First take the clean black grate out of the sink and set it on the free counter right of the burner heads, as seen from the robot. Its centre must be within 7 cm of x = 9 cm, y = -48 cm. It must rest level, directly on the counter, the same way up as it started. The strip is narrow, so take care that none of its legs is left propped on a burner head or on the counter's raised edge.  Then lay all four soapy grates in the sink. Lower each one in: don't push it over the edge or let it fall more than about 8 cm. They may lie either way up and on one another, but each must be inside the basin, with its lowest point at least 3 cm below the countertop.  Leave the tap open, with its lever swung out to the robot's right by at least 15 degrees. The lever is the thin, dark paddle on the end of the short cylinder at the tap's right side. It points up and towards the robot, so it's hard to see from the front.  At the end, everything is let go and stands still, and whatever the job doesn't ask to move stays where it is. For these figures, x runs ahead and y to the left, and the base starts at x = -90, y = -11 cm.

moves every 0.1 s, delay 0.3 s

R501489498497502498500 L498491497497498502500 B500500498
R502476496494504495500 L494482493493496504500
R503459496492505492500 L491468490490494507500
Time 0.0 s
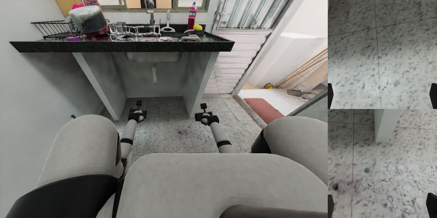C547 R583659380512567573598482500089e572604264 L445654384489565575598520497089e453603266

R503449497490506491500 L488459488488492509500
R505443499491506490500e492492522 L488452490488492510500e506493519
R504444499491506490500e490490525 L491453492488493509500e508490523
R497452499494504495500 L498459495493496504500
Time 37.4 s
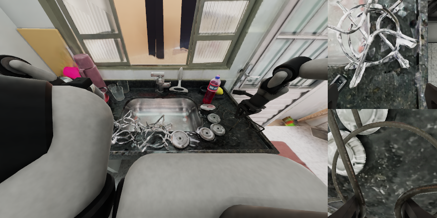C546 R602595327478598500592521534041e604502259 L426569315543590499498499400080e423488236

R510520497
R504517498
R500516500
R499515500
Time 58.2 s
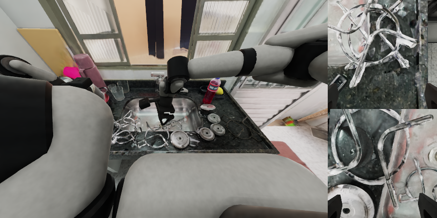C546 R496590319484598487480510598074e576514299 L426569315543590499498499400079e423488236

R494497491
R495498491
R494498490
R495498492
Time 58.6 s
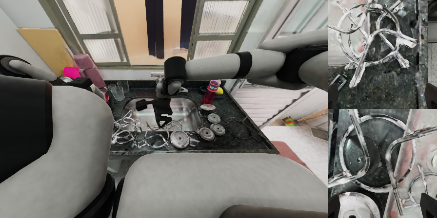C546 R493590317482597486480510597077e576516300 L426569315543590499498499400079e423488236

R497498494
R500498496
R500498497
R500498497
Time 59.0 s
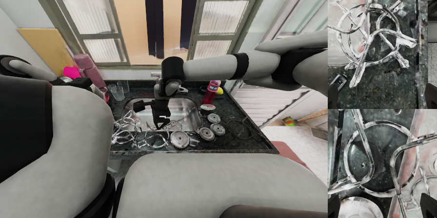C546 R492590315482597486480510597077e575517301 L426569315543590499498499400079e423488236

R500498497
R500498498
hold
hold
R500512498499498500500
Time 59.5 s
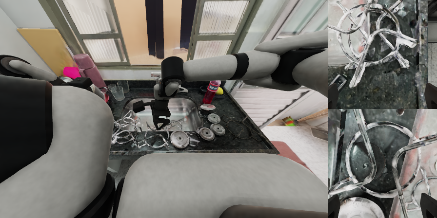C546 R491590314482597486479511597077e575518301 L426569315543590499498499400079e423488236

R499525496
R498535495499497500500
R497537498500497501500
R498522501
R498515500
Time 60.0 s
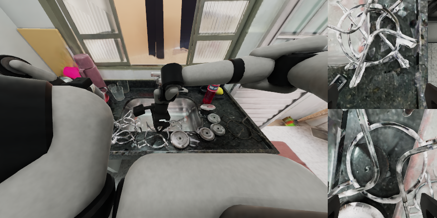C546 R491598312483597484476512596077e574521302 L426569315543590499498499400079e423488236

R498514502
R497517502
R499519500
R498515501500500500496
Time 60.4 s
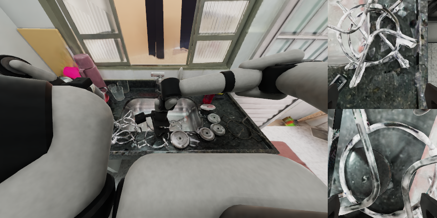C546 R490606312482597484475511596077e573526303 L426569315543590499498499400079e423488236

R498512501
R498509502501500500487
R499507502501499500490
R500504503501500500460
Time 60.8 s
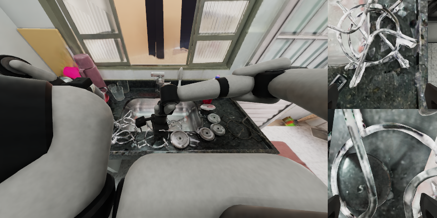C546 R490612311482597483475513596074e572530304 L426569315543590499498499400079e423488236

R500502503500500500460
R500501502500500500460
R500501501500500500460
R501502501500500500460
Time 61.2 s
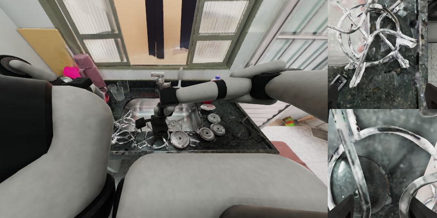C546 R490613312482597484475511596043e572531304 L426569315543590499498499400079e423488236

R500501501500500500460
R499498501
R496495501
R496490501
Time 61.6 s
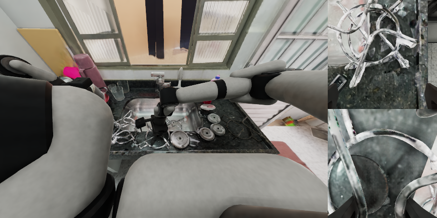C546 R489613312482597484474511596043e571531304 L426569315543590499498499400079e423488236

R498487501
R500484501
R502483501
R505483498
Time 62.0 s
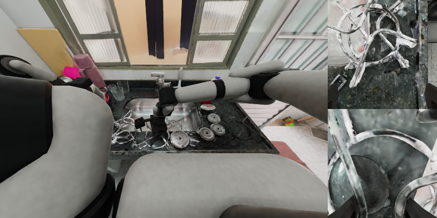C546 R489612312482597483475512596043e571530304 L426569315543590499498499400079e423488236

R508483500
R511479501
R514476501
R515473503
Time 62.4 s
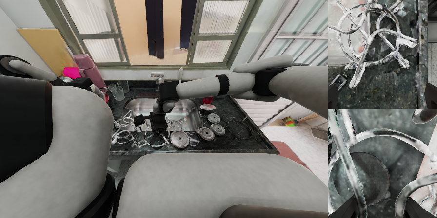C546 R490607311482597484474512596043e573526303 L426569315543590499498499400079e423488236

R514474502
R508482502e510490494
R502491500e505498498
R500497499
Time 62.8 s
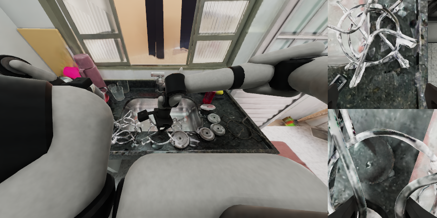C546 R496599312483597483475512596043e577521301 L426569315543590499498499400079e423488236

R500497498
R500497499
R500497499
R500497500
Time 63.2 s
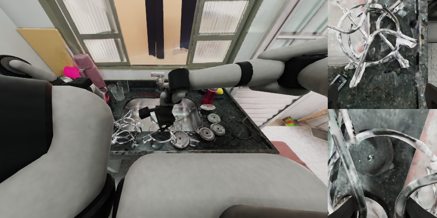C546 R496597312482597484475512596043e579519299 L426569315543590499498499400079e423488236

R500497500
hold
hold
hold
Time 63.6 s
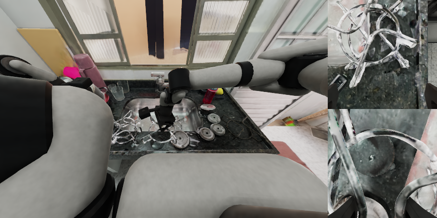C546 R496597312482597483474512596043e579519299 L426569315543590499498499400079e423488236

R509491506
R518483511
R522483524
R521488531
R522493533
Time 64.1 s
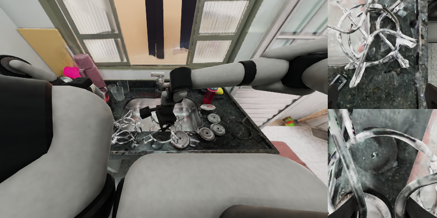C546 R500594313483597482474513596043e581517297 L426569315543590499498499400079e423488236

R516496523
R514499522
R515501527
R519501535
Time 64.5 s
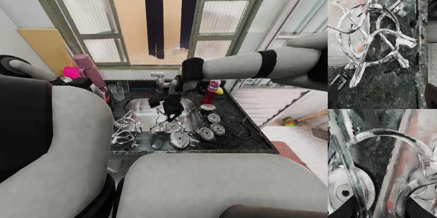C546 R508590324482597484475512596043e586512293 L426569315543590499498499400079e423488236

R514501524
R512504523
R513507527
R517510535
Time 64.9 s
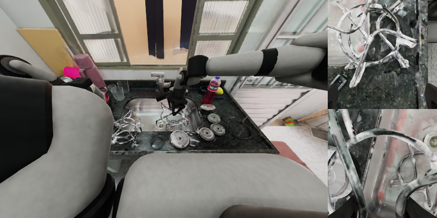C546 R513591334483597484475511596043e587512292 L426569315543590499498499400079e423488236

R510507521
R504515515
R502524516
R507532521
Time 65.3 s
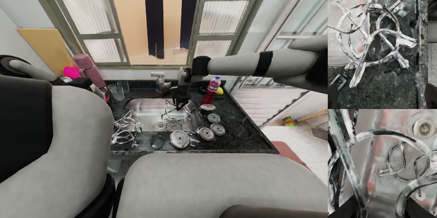C546 R520594345483597484476511596043e586515294 L426569315543590499498499400079e423488236

R505522512e499518507
R500523507e498519507
R497529507
R498536509
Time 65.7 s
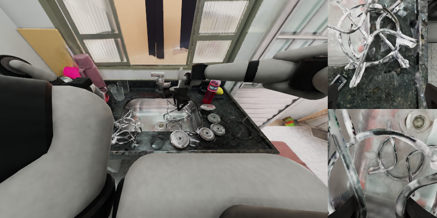C546 R522604351483597484476511596043e585522297 L426569315543590499498499400079e423488236

R499526506
R498525507
R497530510
R499537511
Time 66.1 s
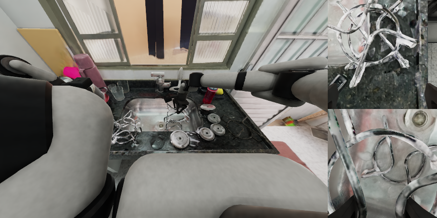C546 R522615353483597482475513596043e583530300 L426569315543590499498499400079e423488236

R498527505
R496525507
R496527512
R498532510
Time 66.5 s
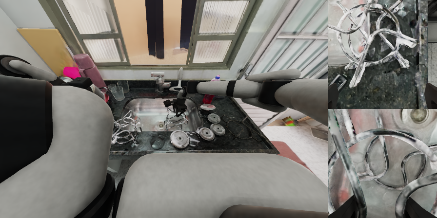C546 R523627355483597482475514596043e580537302 L426569315543590499498499400079e423488236

R498524503
R496518503
R495514506
R497515505
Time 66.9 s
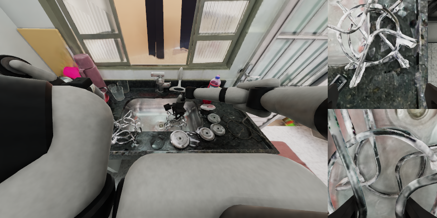C546 R523638358483597482475514596043e576544303 L426569315543590499498499400079e423488236

R497514502
R497508503
R497505503
R498505504
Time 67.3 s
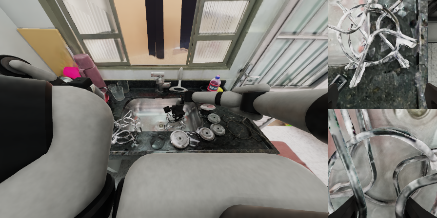C546 R522643359483597482475513596043e574548304 L426569315543590499498499400079e423488236

R498507503
R499508502
R498506501
R498504503
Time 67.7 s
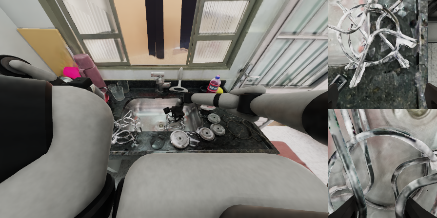C546 R522645360483597483475513596043e573549304 L426569315543590499498499400079e423488236

R497503503
R498502502501500501520
R497502501501500501520
R498501501501500501519
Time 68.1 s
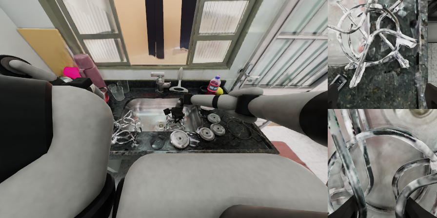C546 R522647360483597483475513596043e572551304 L426569315543590499498499400079e423488236

R499501501
R499501501
R499501501
hold
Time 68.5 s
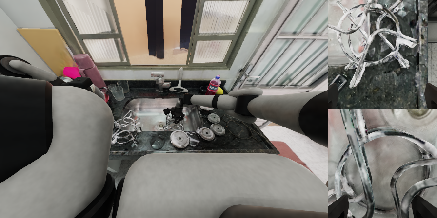C546 R522647360483597483474513596061e572551304 L426569315543590499498499400079e423488236

hold
hold
hold
hold
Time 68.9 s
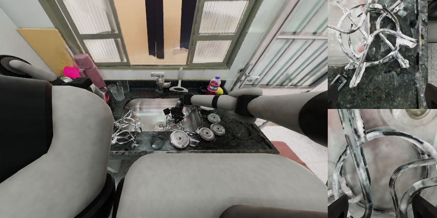C546 R522648360482597484474512596061e572551304 L426569315543590499498499400079e423488236

R501487501500500500505 L503501502500503502500
R502473502500500500505 L506503503501506504500
R504461503502505502500 L511505504502511505500
R509458504503510504500 L515508506502514506500
R510473503502508503500 L512505505502510504500
R511475502502511504500 L513507505502511504500
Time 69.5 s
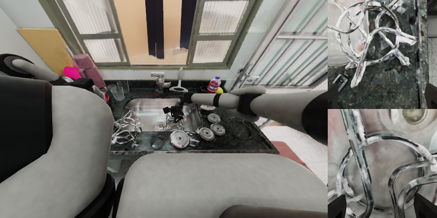C546 R520640360479597485476510597065e575548303 L427570315538593496491500400079e422488236

R508468500503515508500 L513509506502514507500
R508462502505516509500 L520509508503517507500
R513462506505518508500 L519510507503516507500
R514465504504517508495 L517510507503516507500
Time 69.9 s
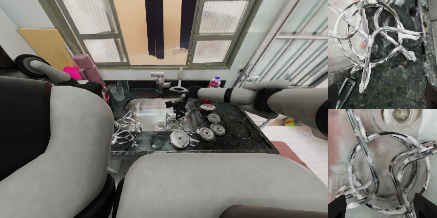C546 R522629359469595491491507599065e584541300 L431572318528596494474501404079e421490238

R513466503504517508495 L518510508502516507500
R515466505504517508494 L517510507502516507500
R516467506504517508500 L516510506502515507500
R519469507503517508500e521497481 L512509503501512505500
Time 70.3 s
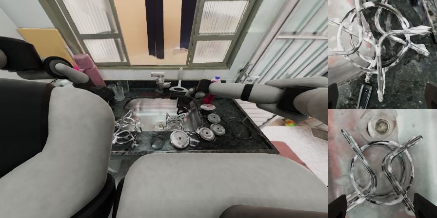C546 R526615362457590507516500599061e594537293 L438575321516599493452502412079e418493242

R519470507503516509500e520498482 L510507503500509504500
R520472508503516509495 L505504501500505503500
R519476507502515507495 L504502499
R513483505502510505500 Le496506498
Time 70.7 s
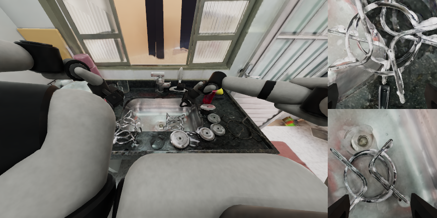C546 R531601366449582524539497592058e602534287 L442578323506600494437500422079e415496245

R509484504502508504500 Le496507498
R508486503501508505500 L500498503
R507485504502507504500 L498496504
R506488503502505503500
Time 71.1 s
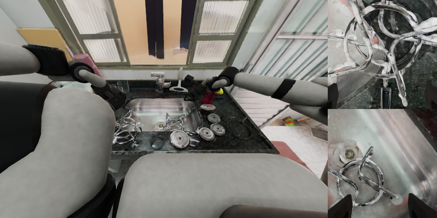C546 R537594369447577536555499584054e606532282 L444580321506600493436498423079e414498246

R504491501501503503500
R504492501500503502500
R503491501501503502500
R502491501501503502500
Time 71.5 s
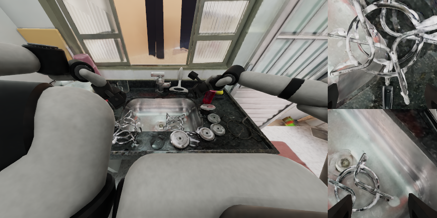C546 R540590370447574542561500579054e608531280 L443579323506600494436499423079e414498246

R503492501501503502500
R503492501501503502500
R501494500 Le497505499
R499496499 Le497505499
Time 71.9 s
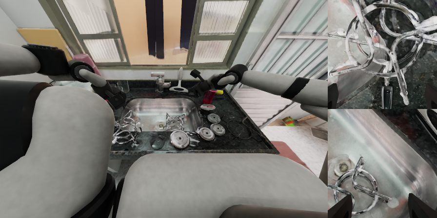C546 R541587372447572545565501576054e609531279 L443579323505600494436499423079e414499246

R498497498 L502497503
R498497498 L501496502
R498498498 L501501498
R499498498 L501501498
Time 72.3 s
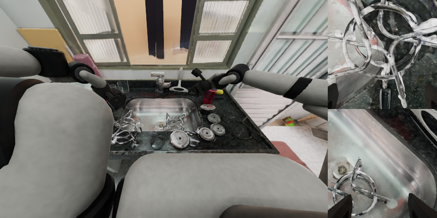C546 R542586372447571546567501574054e609530278 L443579323505600495436499424079e413500245

R500498499
R500498500
R499498500
hold
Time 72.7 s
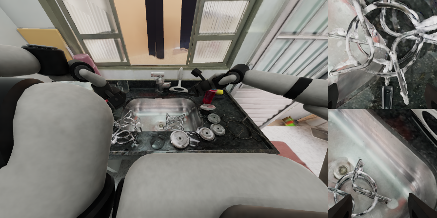C546 R542586372447571546567501575054e609530278 L443579323505600494436499423079e413500245

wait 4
L500510499
L500521499
L503531498499501498500
L505536497499502497500
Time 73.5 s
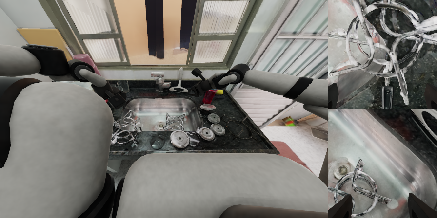C546 R542586371447571546566501575054e609530278 L443579323504600494436498423079e413501246

L505532498
L504526498
L504519499
L504517498
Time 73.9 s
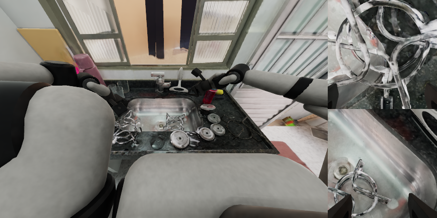C546 R542586371447571546566501575054e609530278 L442592322505600494435498424079e411505249

L505516499
L505516499
L505512499500501498493
L504509499500501498493
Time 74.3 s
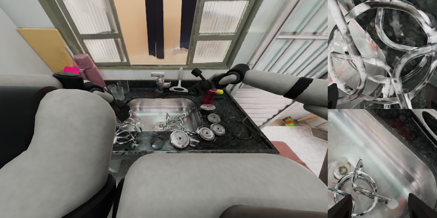C546 R542586371447571546566501575054e609530278 L442599322505600494435498424079e410508251

L503506499500501499488
L502506500500500499492
L503504500500500499460
L502502500500500499460
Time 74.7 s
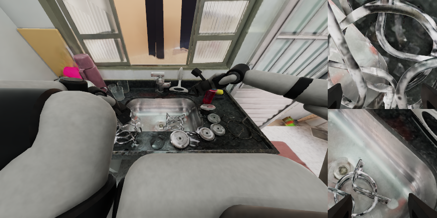C546 R542586371447571546566501575054e609530278 L443602322505600494434498425069e409510252

L502501499500500499460
L501501499500500499460
L502501499500500499460
L501501499500500499460
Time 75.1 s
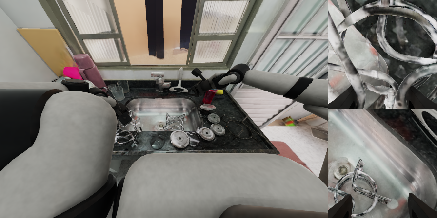C546 R542586371447571546566501575054e609530278 L443603322505600494434499425044e409511253

L501493499
L501485499
L500477500
L500472501
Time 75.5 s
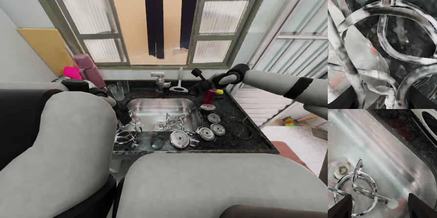C546 R542586371447571546566501575054e609530278 L443603322506600494435499424044e409510252

L500480501
L501489501e501499494
L502495500e500502496
L502493504
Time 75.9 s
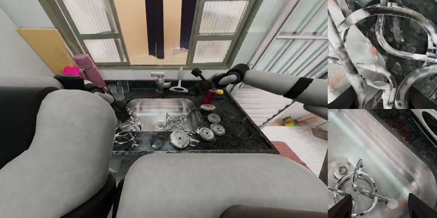C546 R542586371447571546566501575054e609530278 L443597322506600493436499424044e410508250

L501489508503502501490
L500494503
L501498498
L500498499
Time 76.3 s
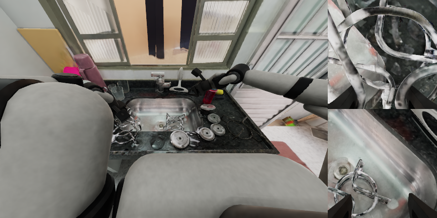C546 R542586371447571546566501575054e609530278 L444596322506600494435499424044e410508250

L500498500
hold
hold
hold
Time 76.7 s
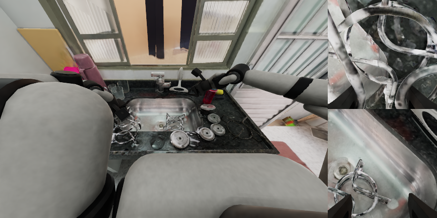C546 R542586371447571546566501575054e609530278 L444595322506600494435499424044e410508250

L502489509500502500490
L504480518500504500490
L511482530501505499490
L516490534501506499490
L521497533500506498490
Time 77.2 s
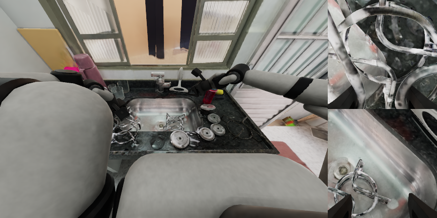C546 R542586371447571546566501575054e609530278 L444592324505600492432498426044e410510252

L515499521500504498490
L514502520500504498490
L514502527499504500490
L519502535500505499490
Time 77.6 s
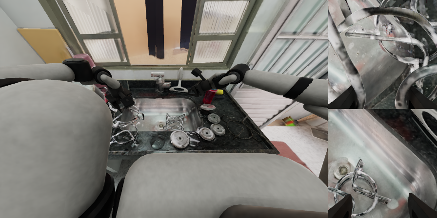C546 R542586371447571546567501575054e609530278 L450589337505600493427499432044e409520262

L517502523500504498490
L516504522500504498490e511511523
L515505528500505500490e516510529
L519503534501506500490
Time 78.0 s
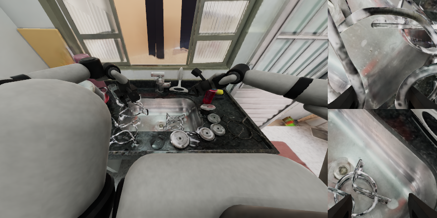C546 R542586371447571546567501575054e609530278 L455590347505600492423499436044e411530272

L518497524502505498490
L513510517501503498490
L508524517e514504517
L510531518500501499490e518505520
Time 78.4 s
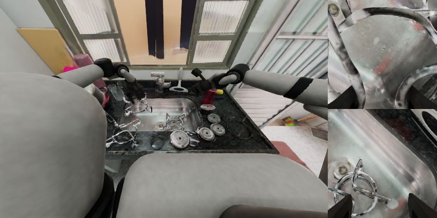C546 R542586371447571546567501575054e609530278 L461593357504600492419499442043e417535282

L511518511
L508514510502501498490
L504525505
L503536503e507507506
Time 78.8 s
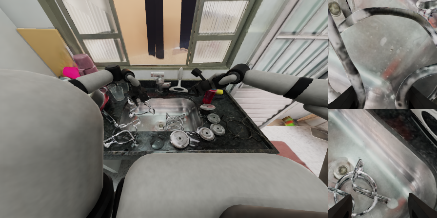C546 R542586371447571546566501575054e609530278 L463603361503599490418497444043e421539287

L503529499e506502505
L502525500
L504522507503500498490
L504534503
